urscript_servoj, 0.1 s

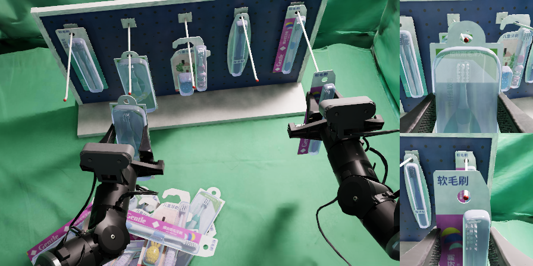R joints 18 78 -47 40 -18 -39, 414 -210 282, 97 10 -22, 11 -99 0, 40. L joints -47 79 -40 -65 -49 53, 358 149 261, 99 -7 -11, -7 -100 0, 54. Camera -8 4 908, 49 2 -87, 0 -100 -2
servoj([0.3140, 1.3570, -0.8258, 0.7000, -0.3155, -0.6838]) # right
rq_move(153) # right
servoj([-0.8243, 1.3734, -0.6926, -1.1282, -0.8509, 0.9187]) # left
rq_move(118) # left

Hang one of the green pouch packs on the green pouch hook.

rq_move(181) # right
servoj([-0.8217, 1.3786, -0.6934, -1.1265, -0.8474, 0.9168]) # left
rq_move(145) # left
